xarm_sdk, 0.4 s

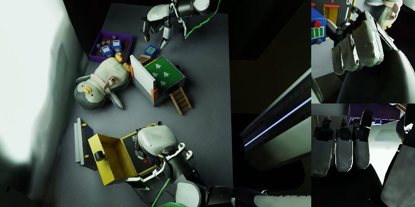R 474 -233 51, 42 66 -62, -84 54 0, 55, tips 40 112 71, 44 32 77, 24 75 5, 38 73 -10, 51 70 -25. L 464 246 75, -23 -13 -96, 45 -90 2, 25, tips 35 -94 74, 37 -43 77, 22 -73 12, 37 -72 -1, 51 -71 -14. Camera 461 380 678, 1 -46 -89, -100 -2 0
right.set_servo_cartesian([473.7, -233.1, 50.7, 179.7, 52.0, -123.0])
right.set_gripper_position(478)
right.move_thumb(39.8, 112.2, 70.6)
right.move_index(44.4, 32.2, 76.8)
right.move_middle(24.2, 75.0, 4.9)
right.move_ring(38.0, 72.6, -9.8)
right.move_little(50.9, 69.5, -25.2)
left.set_servo_cartesian([463.8, 246.1, 75.5, 178.9, 15.2, 26.2])
left.set_gripper_position(220)
left.move_thumb(34.8, -94.3, 74.3)
left.move_index(37.1, -43.4, 76.7)
left.move_middle(22.0, -72.9, 12.2)
left.move_ring(37.0, -72.0, -0.6)
left.move_little(51.4, -70.6, -13.7)

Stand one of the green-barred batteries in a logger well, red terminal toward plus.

right.set_servo_cartesian([473.8, -233.1, 50.5, 179.8, 51.9, -122.9])
right.set_gripper_position(530)
right.move_thumb(39.9, 111.4, 70.6)
right.move_index(44.4, 32.4, 76.8)
right.move_little(50.8, 69.5, -25.3)
left.set_servo_cartesian([462.9, 246.0, 69.0, 179.1, 15.4, 26.2])
left.set_gripper_position(0)
